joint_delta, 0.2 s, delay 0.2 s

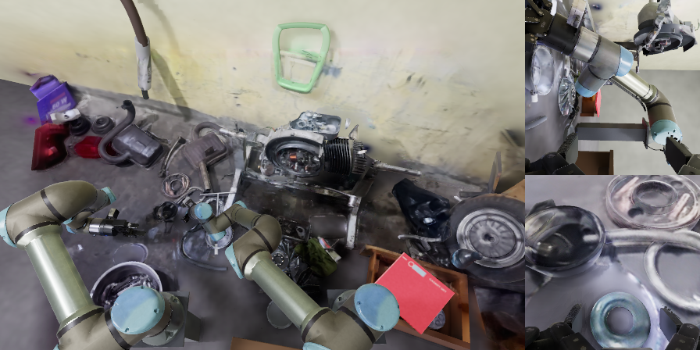R joints 130 25 22 -170 -85 -187, 578 372 16, 36 41 -84, 74 -67 0, 82. L joints 127 -7 68 -62 -138 -90, 383 519 261, -9 -100 0, 1 0 100, 88. Camera -114 -8 1547, 52 -1 -85, -1 -100 0

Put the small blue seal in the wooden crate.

R500510483508500500496
